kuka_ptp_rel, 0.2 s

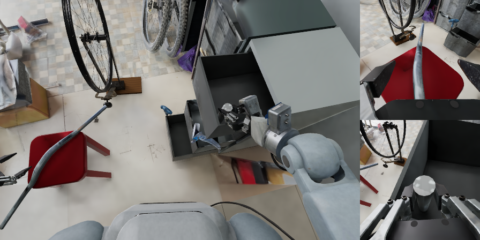R joints -36 -70 20 132 142 -23 -23, 391 -189 743, 66 34 -67, 45 -89 0, 30. L joints 11 26 66 -73 -91 -22 75, 265 604 491, 68 -55 -49, -56 -82 13, 101. Camera 151 4 1300, 33 -7 -94, -3 -100 6

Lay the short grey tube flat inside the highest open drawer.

R: PTP_REL {A1 0.09, A2 -0.03, A3 0.04, A4 -0.05, A5 0.04, A6 -0.02, A7 -0.02}
R: GRIP(0.1)
L: GRIP(101.4)
